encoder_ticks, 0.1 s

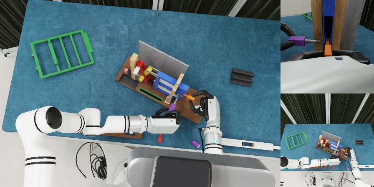R joints 11 -100 25 -107 -57 63 -4, 411 -157 142, 39 88 -26, 92 -40 2, 11, tips -9 85 129, -7 121 136, -15 90 84, -33 89 79, -52 94 76. L joints -75 -95 3 -81 99 52 71, 359 -87 138, 76 -29 -58, -34 -94 2, 16, tips -7 73 133, -5 114 140, 6 84 87, 23 85 82, 42 91 79. Camera 202 15 1118, 21 2 -98, 10 -99 0
2176,910,2331,833,1401,2765,2003,11,-9,85,129,-7,121,136,-15,90,84,-33,89,79,-52,94,76,1200,969,2080,1121,3176,2636,2861,16,-7,73,133,-5,114,140,6,84,87,23,85,82,42,91,79

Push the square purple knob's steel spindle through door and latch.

2176,910,2331,833,1401,2765,2003,0,-9,85,130,-7,120,136,-15,90,84,-33,89,79,-52,94,76,1196,967,2078,1127,3175,2634,2854,0,-7,73,134,-5,114,140,6,84,87,23,85,82,42,91,79
